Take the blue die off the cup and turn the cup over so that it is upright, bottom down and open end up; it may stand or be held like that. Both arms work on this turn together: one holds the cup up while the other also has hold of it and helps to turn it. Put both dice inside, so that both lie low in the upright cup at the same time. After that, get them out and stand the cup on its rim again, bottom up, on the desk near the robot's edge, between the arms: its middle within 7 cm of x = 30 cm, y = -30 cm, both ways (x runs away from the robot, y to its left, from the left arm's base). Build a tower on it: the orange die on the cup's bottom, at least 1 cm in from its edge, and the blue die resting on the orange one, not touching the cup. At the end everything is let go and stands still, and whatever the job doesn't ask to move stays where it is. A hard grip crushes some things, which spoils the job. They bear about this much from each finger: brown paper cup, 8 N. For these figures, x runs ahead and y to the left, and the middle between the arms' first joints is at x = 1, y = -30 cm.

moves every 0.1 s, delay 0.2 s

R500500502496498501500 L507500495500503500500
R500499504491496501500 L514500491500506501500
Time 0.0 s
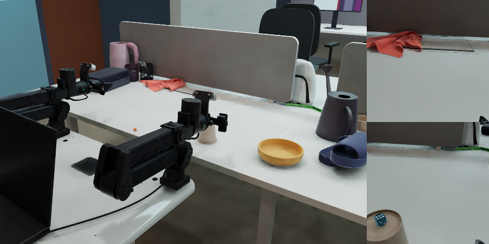C522 R525604526546513588589500454088 L411600613561504579579496439088

R499494509482491502485 L530500481500512502500
R499493513474487503485 L543497473500517503500
R498494516468484504478 L551493467501520502500
R497497515465482504485 L553489466502520501500
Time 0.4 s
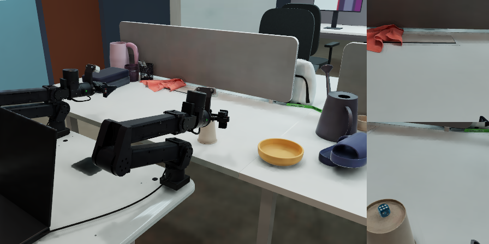C522 R525604529536535586593496463074 L423603605573510567568497426088

R496499513464482505480 L555488465502521500500
R495501512463482505486 L556487465502521499500
R496501510462482505480 L556490464502522498500
R497500509462482505486 L557493463501523498500
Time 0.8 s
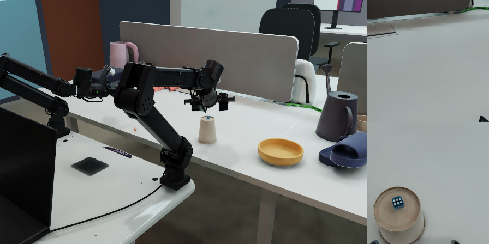C522 R525603537514573566599492488048 L443603591588516544545500410088

R496500506466484505484 L557497462501523497500
R496500502470487504489 L556501461501523497500
R496499498479491503491 L555506461501523497500
R497499496486494502500 L554509461501523497500
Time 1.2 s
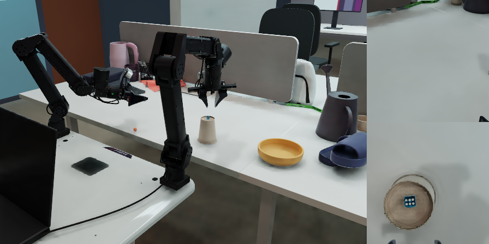C522 R525603543498595530599498512026 L465606577597518517517500401088

R498498495493497501500 L553512462500522496495
R499498496497498501500 L552513462500522496495
R499498497 L545512466500520497500
R499498498 L538510469501517497500
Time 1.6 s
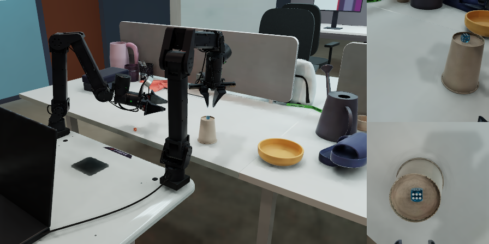C522 R524603542495598519599501517022 L486613564598517490490499401084

R499498498 L526506478501512498500
R499498498 L516503485501509498500
L507500492500505499500
L502500495500503499500
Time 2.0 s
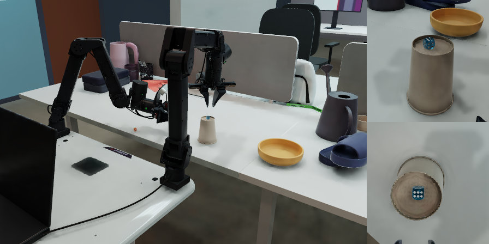C522 R524602542495598519598502517022 L498616556595516474474499403084

L500499497
L500498497
L500496497
L500496497
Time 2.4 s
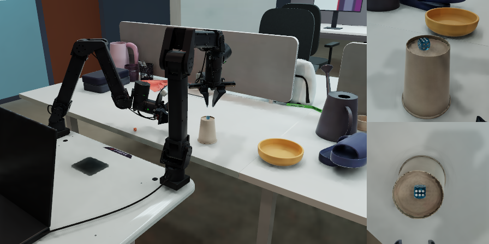C522 R524602542495598518598502518022 L498617555595516473473499404084

L500497498
L500498499
hold
hold
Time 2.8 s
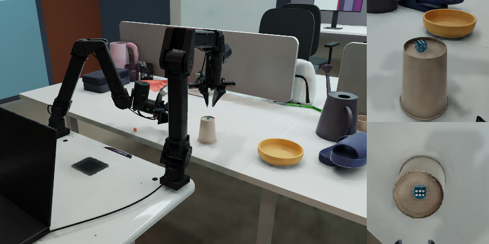C522 R524602542495598518598502518022 L498617554595515472472499404084

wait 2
R500504502
R500508504
R499519509500501499500
R498528514
R499531515
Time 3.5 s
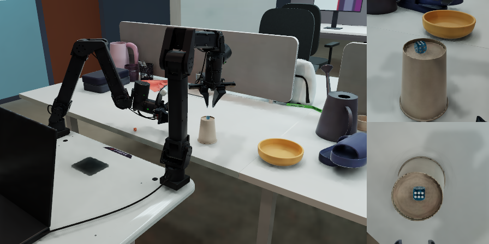C522 R523605543495598519598502518022 L498617554595515472472499404084

R501530514
R502522509
R502516506
R502510503
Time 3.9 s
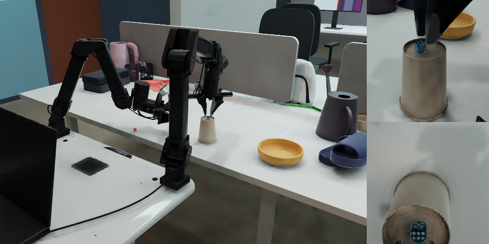C522 R522615547495598518598502518022 L498617554595515472472499404084

R501508502
R501505501
R501504501
R501504500499502500492
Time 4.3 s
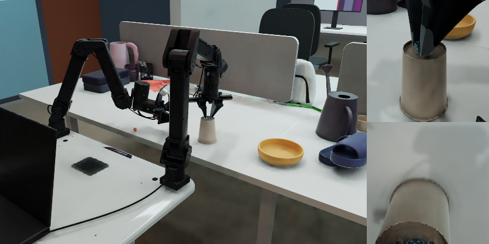C522 R523617548495598519598501518022 L498617554595515472472499404084

R501503500499502500492
R500503500499501500488
R500503499499501500491
R499503499499500500495
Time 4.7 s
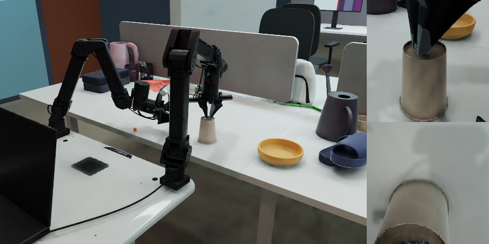C522 R523617548496598519599501517011 L498617554595515472472499404084

R499503499
R499502499
R499496499
R499490499
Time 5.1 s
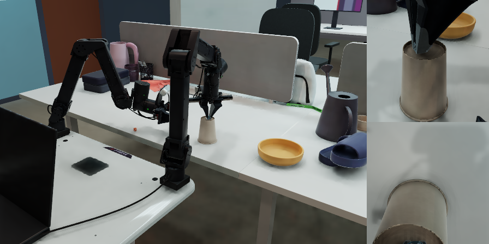C522 R523617548496598519599501516010 L498617554595515472472499404084

R500480499500502501490
R503472502501503500490
R511478506501512500490
R519487507500520500490
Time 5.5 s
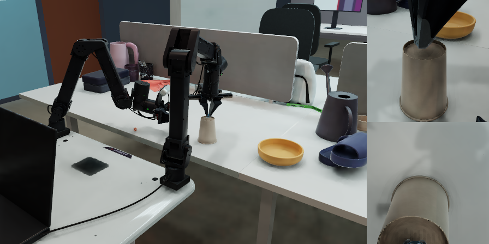C522 R523612548496598518599502515010 L498617554595515472472499404084

R529497511500530499490
R535500514500537498490
R541509518501540498490 L503501499
R545516520502539498490 L507502498
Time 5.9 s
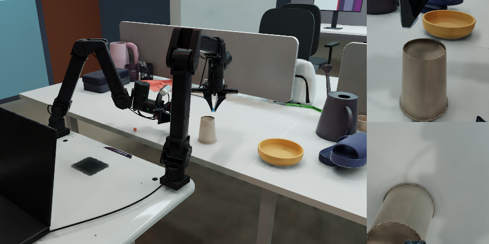C522 R531611552501599517598502482010 L498617554595515472472499404084

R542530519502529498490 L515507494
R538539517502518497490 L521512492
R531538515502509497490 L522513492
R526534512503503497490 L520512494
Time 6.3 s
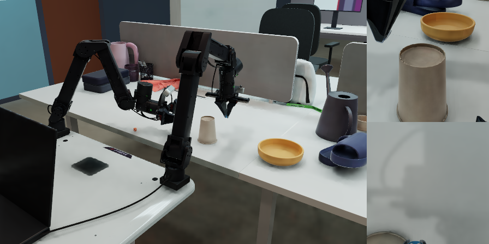C522 R545624558507599514585502447010 L504618552595514470470500405084

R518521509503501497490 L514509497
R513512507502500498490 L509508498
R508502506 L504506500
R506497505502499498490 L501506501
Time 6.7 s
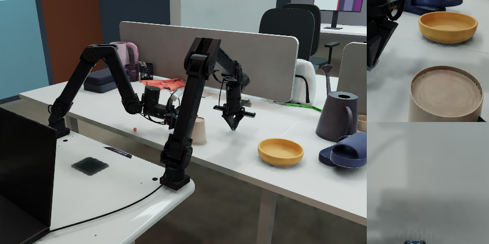C522 R551636560508599514583501444010 L510620550595513471470500405084

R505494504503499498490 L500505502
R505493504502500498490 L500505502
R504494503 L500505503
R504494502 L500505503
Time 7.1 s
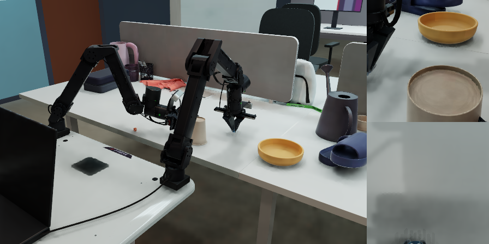C522 R552637561508599515583502444010 L510620549595513471470500405084

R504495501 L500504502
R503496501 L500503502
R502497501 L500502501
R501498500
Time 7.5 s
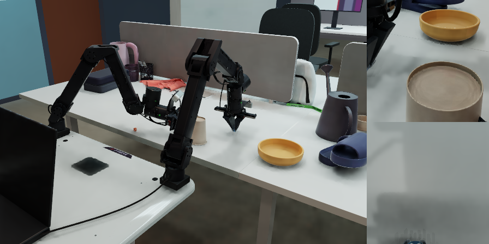C522 R552636562509598515583501444010 L510621550595515472471500404084

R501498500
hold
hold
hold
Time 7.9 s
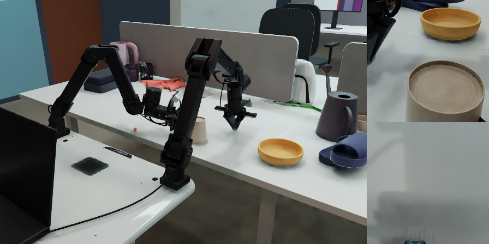C522 R553636562509598515583501444010 L510622550595515472472500404084

R500502500500500500508 L499501498
R500504500 L499502496
R500508500 L498505489
R500513500 L497506483
R499513499 L504505484500500499495
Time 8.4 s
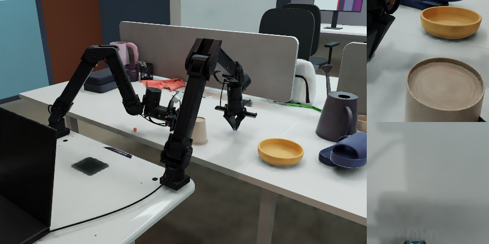C522 R553636562510598516583501444011 L510623549595516472472499404084

R499512499 L512503488500500499495
R499509499500500500515 L517500493500500499495
R499507499500500500515 L516501495500500500495
R499505499499500501509 L510502496500500500495
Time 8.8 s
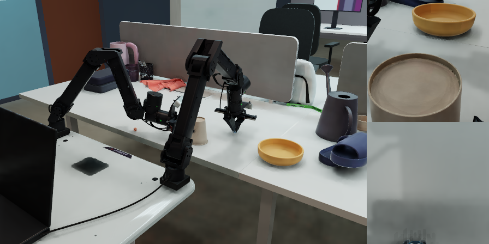C522 R553639562510598517583501444016 L513625544595515472471500404079

R500503500 L506502497500500500495
R499496499 L503500497500500500495
R499489498 L502499498500500500495
R497475498502494498500 L501499498500500500495
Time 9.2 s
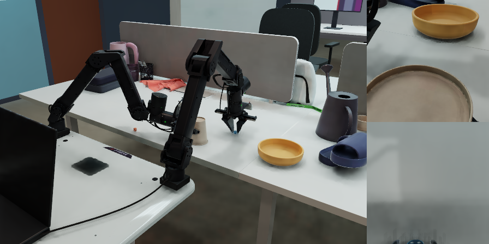C522 R553639562510598516583501444025 L516626543595515472472500404072

R495462498505489494500 L501499498500500500495
R490461496511477488514 L500499498500501500495
R486467492515468484514 L500499498500501500495
R484472495518461481517 L500499498500501500495
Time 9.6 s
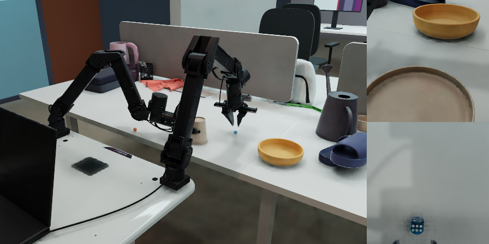C522 R552627560515596524589498455031 L516626543595516472472500404065

R485471499520459479511 L500498499500501499495
R486472499521459479515 L500499499
R485472500521459479511 L500498499
R482473500521459478514 L500498499500500499495
